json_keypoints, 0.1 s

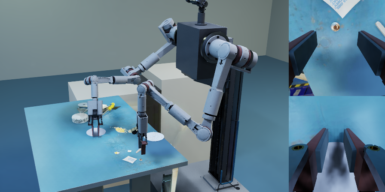R 610 -49 18, 11 44 -89, 97 -24 1, 21. L 448 279 59, 0 0 -100, -13 -99 0, 54. Camera 945 1676 883, -32 -88 -34, -94 34 0
{"right": {"points": [596.1, -101.6, 125.2, 590.0, -44.3, 18.0, 629.5, -53.9, 18.4]}, "left": {"points": [447.6, 279.1, 178.6, 442.9, 242.4, 58.5, 452.9, 316.1, 58.6]}}

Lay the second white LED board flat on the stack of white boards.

{"right": {"points": [593.7, -114.9, 124.0, 587.0, -58.3, 16.6, 625.6, -67.3, 16.8]}, "left": {"points": [447.8, 279.0, 178.5, 442.9, 241.8, 58.4, 452.9, 316.8, 58.6]}}
